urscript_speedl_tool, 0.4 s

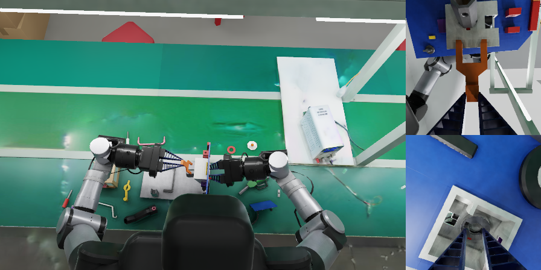R 22 1075 325, -93 36 7, 12 47 -88, 24. L -67 982 332, 99 10 -10, 10 -4 99, 18. Camera 1227, 1 91 41, 100 -1 0

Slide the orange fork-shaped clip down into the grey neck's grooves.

speedl(in_tool([0.000, 0.000, 0.000, 0.00, 0.00, 0.00]), a=5) # right
rq_move(197) # right
speedl(in_tool([0.021, -0.004, 0.026, -0.03, -0.03, -0.02]), a=5) # left
rq_move(255) # left
